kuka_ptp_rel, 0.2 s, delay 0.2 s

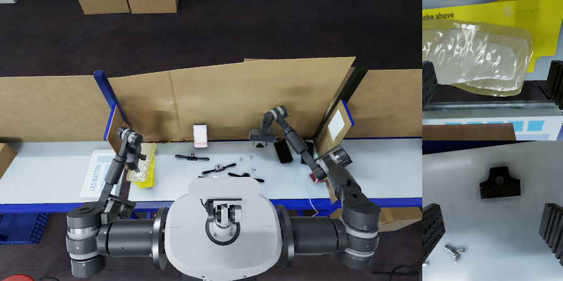R joints -41 76 50 -65 35 94 34, 627 -261 62, 11 -2 -99, -11 -99 0, 70. L joints 49 79 -65 -91 -29 124 60, 474 426 114, -2 1 -100, -100 1 2, 80. Camera -171 21 1281, 56 1 -83, -1 -100 -2

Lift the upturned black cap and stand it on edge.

R: PTP_REL {A1 -0.19, A2 0.31, A3 -0.01, A4 0.18, A5 -0.31, A6 -0.48, A7 -0.29}
R: GRIP(70.4)
